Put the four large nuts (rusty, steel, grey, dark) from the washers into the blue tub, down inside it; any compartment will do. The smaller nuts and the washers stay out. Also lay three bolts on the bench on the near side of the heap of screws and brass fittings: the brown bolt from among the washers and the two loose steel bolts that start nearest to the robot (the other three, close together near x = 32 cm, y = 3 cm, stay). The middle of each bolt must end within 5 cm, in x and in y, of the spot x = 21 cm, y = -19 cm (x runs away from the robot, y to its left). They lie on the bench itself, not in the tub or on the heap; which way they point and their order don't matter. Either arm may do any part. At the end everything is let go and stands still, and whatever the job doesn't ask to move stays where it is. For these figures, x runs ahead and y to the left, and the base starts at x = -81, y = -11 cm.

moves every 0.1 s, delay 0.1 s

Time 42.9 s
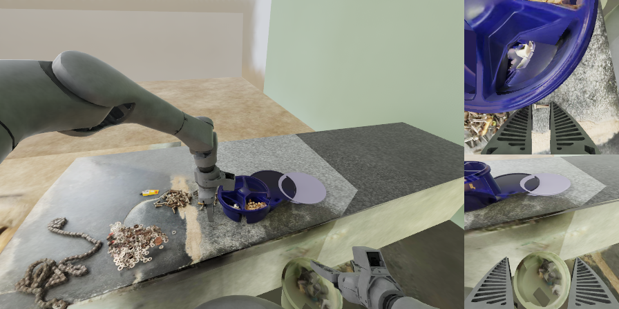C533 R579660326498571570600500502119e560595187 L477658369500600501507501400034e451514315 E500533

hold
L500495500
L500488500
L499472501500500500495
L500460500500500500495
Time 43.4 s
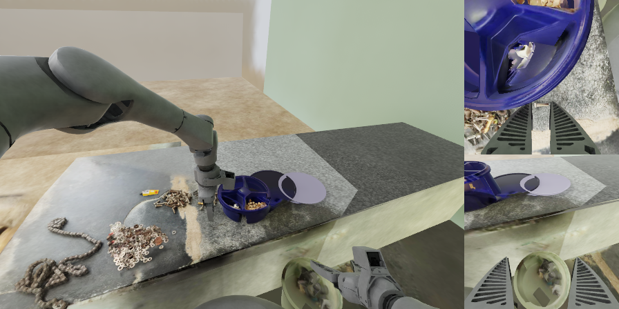C533 R579660326498571570600500502119e560595187 L476657369500600501506501400034e451513314 E500533

L501472502500499500495
L501489502500499499495
L501498500500500499495
L501498499500500500495
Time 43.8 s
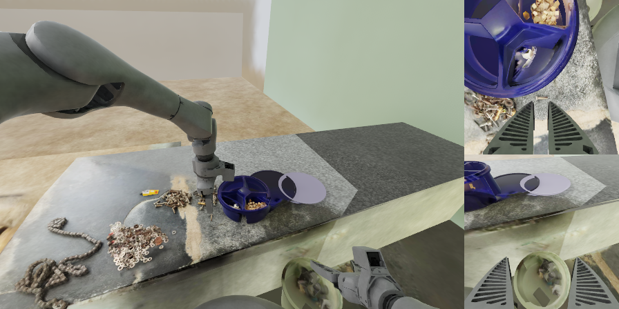C533 R579660326498571570600500502119e560595187 L476647369500600501506501400026e449506313 E500533

L502499500500500500495
L501499500500500500495
hold
hold
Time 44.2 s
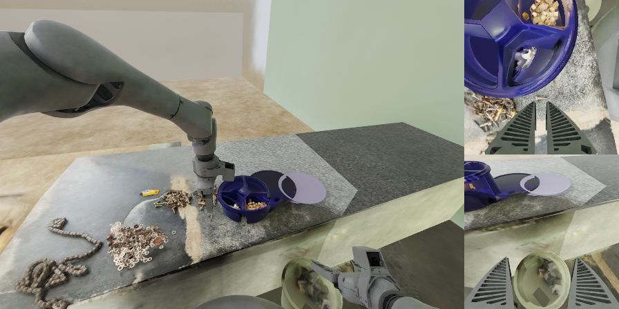C533 R579660326498571570600500502119e560595187 L476647369500600501506501400019e449506313 E500533

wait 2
L500500503e499500500
L500500510502503499500e498501501
L497501520505506498500e497502501
L495501529507509498500e496502501
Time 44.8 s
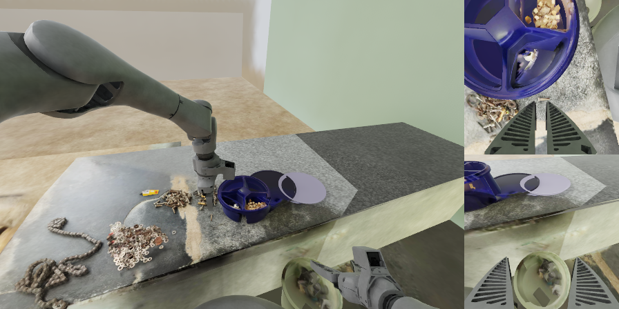C533 R579660326498571570600500502119e560595187 L477647372501600503504503400019e449506313 E500533

L494498536508512498500e496504501
L493498538509515498500e494505502
L491498536509517499500e493505502
L489498532508519499500e493506502
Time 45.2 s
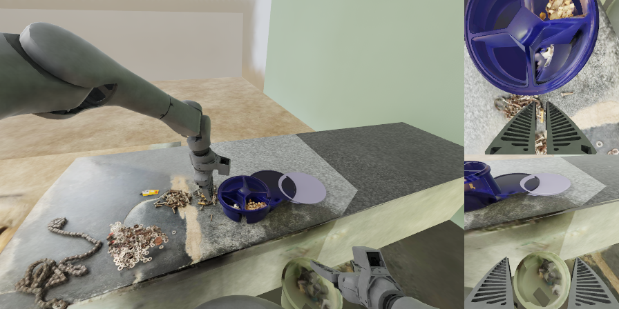C533 R579660326498571570600500502119e560595187 L474646386505599514485514402019e447507313 E500533

L487499526507521500500e492507502
L484500519505522501500e492507502
L480502509503523502500e492507502
L475505499501524503500e491507501
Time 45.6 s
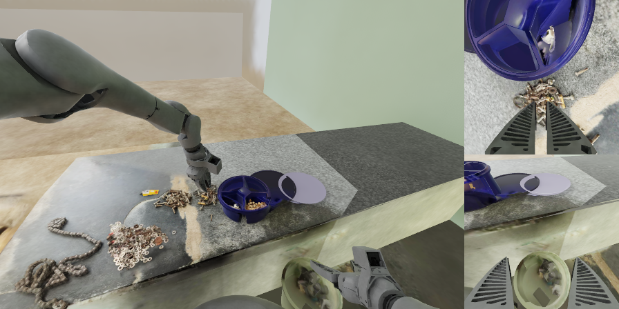C533 R579660326498571570600500502119e560595187 L468645395510597520457523413019e444509313 E500533

L472506490499523504500e491506501
L467507483497522505500e491506501
L464508477495521506500e492506501
L462508473494518506500e492506501
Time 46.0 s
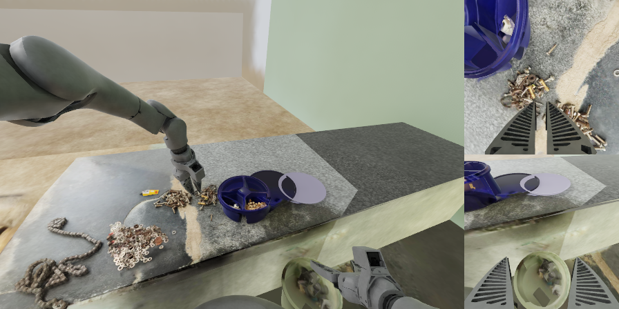C533 R579660326498571570600500502119e560595187 L457647392510598516432519429019e441511314 E500533

L462508470493516506500e493505500
L463506471493514506500e494505500
L468504475494511505500e495504500
L475503481495507504500e496504500
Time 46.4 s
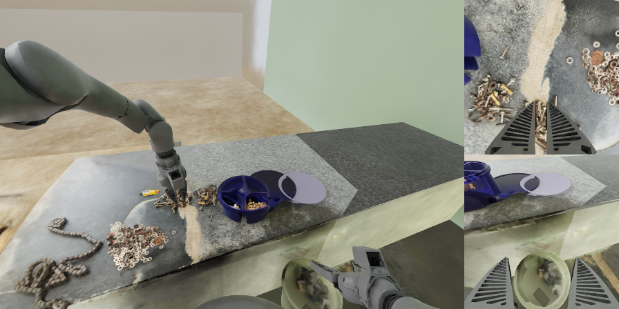C533 R579660326498571570600500502119e560595187 L441650379503600504415505447019e438513314 E500533

L484501489497504502500e498503501
L491501494e499503501
L496501498
L498500499
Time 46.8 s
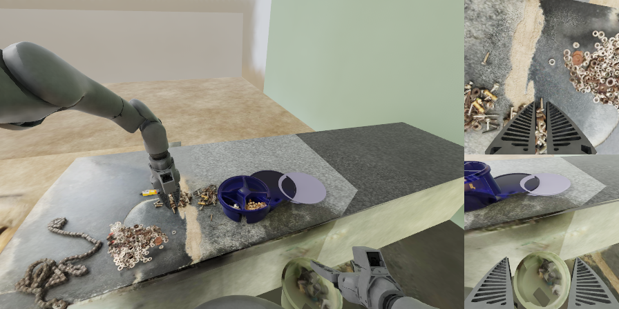C533 R579660326498571570600500502119e560595187 L436650375501600501413502451019e437513313 E500533

L497501499
L497501499
L497501499
L498501499
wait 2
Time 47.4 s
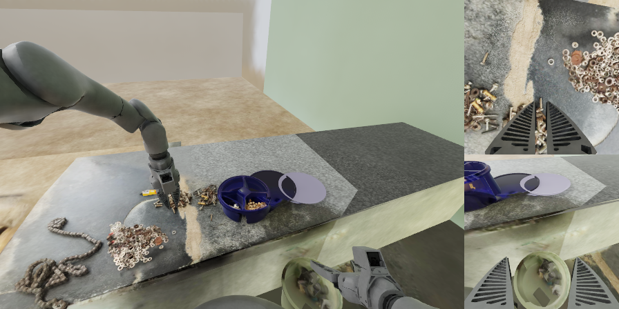C533 R579660326498571570600500502119e560595187 L436650375501600501412501452019e437514314 E500533

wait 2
L501506502
L502512503
L503516502
L503516500e495516502
L502515500e493515501
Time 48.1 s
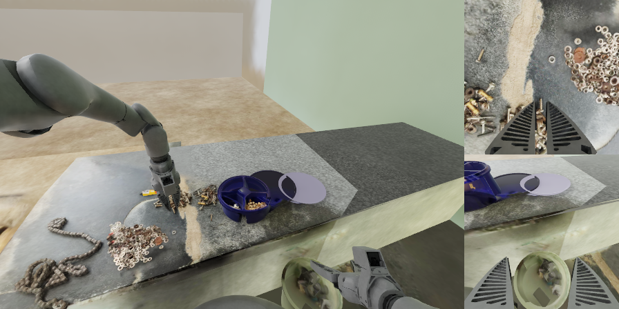C533 R579660326498571570600500502119e560595187 L436654376501600501412501452019e438517314 E500533

L497513499
L498509500
L500507501
L501505502500500500495
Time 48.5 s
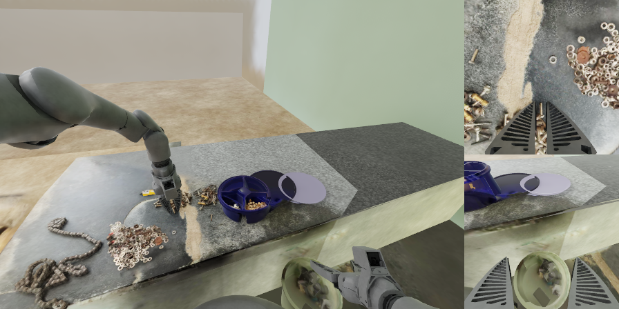C533 R579660326498571570600500502119e560595187 L436658376501600500412501452019e436521315 E500533

L501503502500500500495
L502501500500500500495
L502500500500500500495
L501499501500500500495
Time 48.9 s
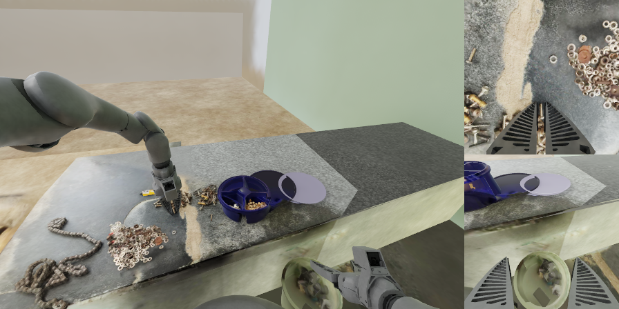C533 R579660326498571570600500502119e560595187 L436660376501600500412501452012e436522315 E500533

L500499502e495501500
Le495501500
L497502498
L499501500500500500495
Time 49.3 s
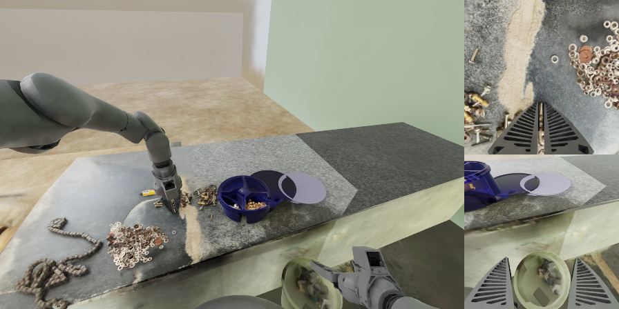C533 R579660326498571570600500502119e560595187 L437659376501600500412501452007e436522315 E500533

L502500501500500500495
hold
hold
hold
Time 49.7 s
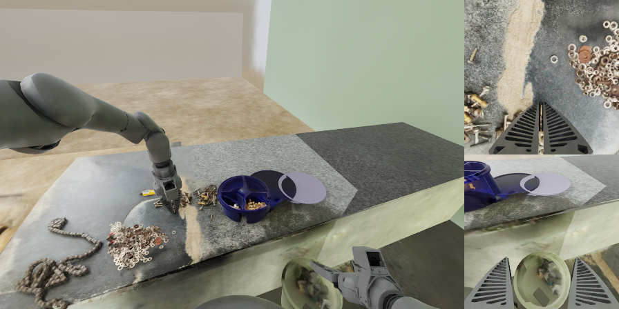C533 R579660326498571570600500502119e560595187 L436659376501600500412501452004e436522315 E500533

hold
hold
L499499500500500500508
hold
L500493500
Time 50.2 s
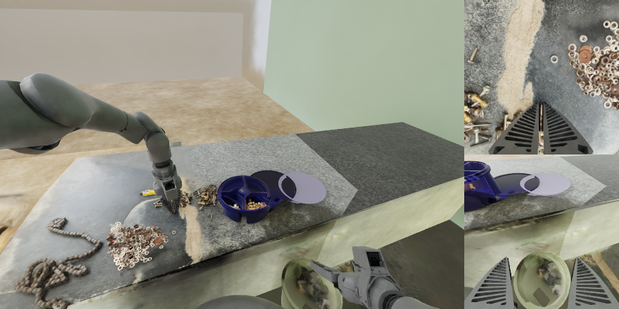C533 R579660326498571570600500502119e560595187 L436659376501600500412501452005e435522315 E500533

L501487500
L500476501
L501468501
L501477502
